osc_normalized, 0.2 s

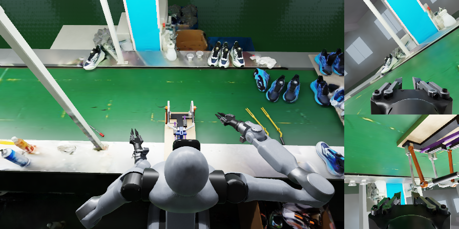R 505 -235 260, 71 58 -39, -59 80 12, 23. L 435 330 148, 94 33 -11, 20 -78 -59, 24. Camera -192 33 1330, 54 2 -84, 3 -100 -1

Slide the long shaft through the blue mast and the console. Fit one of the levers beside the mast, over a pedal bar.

[-0.008, -0.116, -0.018, 0.120, -0.049, -0.197, 0.47, 0.035, 0.159, -0.020, -0.130, 0.040, 0.173, 0.46]
